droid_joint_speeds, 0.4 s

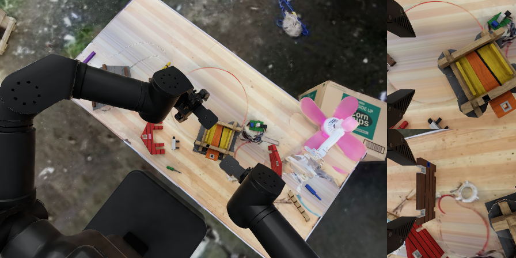R joints -116 -33 128 -113 -58 69 39, 426 -232 113, -1 -27 -96, 100 -4 0, 91. L joints -118 28 -129 -98 47 43 -40, 529 132 133, 22 -1 -97, -96 16 -22, 91. Camera 342 -12 985, 14 11 -98, 62 -78 0

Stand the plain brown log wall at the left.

[0.00, 0.00, 0.00, 0.00, 0.00, 0.00, 0.00, 0.16, -0.14, -0.19, -0.36, -0.25, -0.36, 0.02, 0.01, 0.15]
